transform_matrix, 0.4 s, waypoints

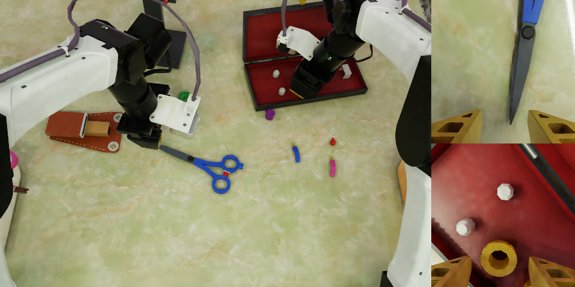R 465 -215 35, 11 24 -96, 87 -50 -2, 46. L 331 82 56, -4 -23 -97, -96 28 -2, 36. Camera 2 3 707, 42 -4 -91, -2 -100 4
right matrix: 0.488 0.866 0.111 0.465 0.832 -0.500 0.239 -0.215 0.262 -0.025 -0.965 0.035; gripper: 0.046
left matrix: -0.274 -0.961 -0.044 0.331 -0.933 0.277 -0.231 0.082 0.234 -0.023 -0.972 0.056; gripper: 0.036

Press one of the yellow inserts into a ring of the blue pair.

right matrix: 0.485 0.867 0.118 0.464 0.840 -0.499 0.215 -0.216 0.245 -0.005 -0.970 0.030; gripper: 0.045
left matrix: -0.274 -0.961 -0.044 0.331 -0.933 0.276 -0.231 0.082 0.234 -0.022 -0.972 0.056
